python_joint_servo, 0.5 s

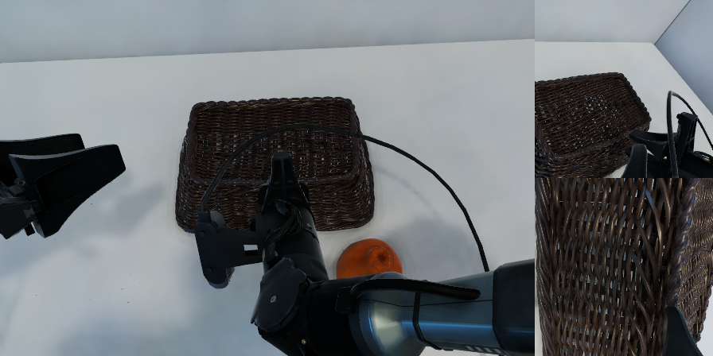R joints 74 107 -53 -81 54 40, 268 4 125, 83 6 -55, 55 5 84, 25. L joints 9 40 -35 -70 61 48, 200 158 320, 61 -73 -31, -52 -67 53, 75. Camera 3 4 611, 51 3 -86, -1 -100 -4
right.servo_j([1.297, 1.867, -0.930, -1.421, 0.941, 0.702])
right.gripper.move(0.025)
left.servo_j([0.161, 0.706, -0.608, -1.215, 1.068, 0.841])
left.gripper.move(0.075)

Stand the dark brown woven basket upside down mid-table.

right.servo_j([1.304, 1.858, -0.930, -1.410, 0.948, 0.691])
right.gripper.move(0.026)
left.servo_j([0.200, 0.707, -0.597, -1.235, 1.119, 0.899])
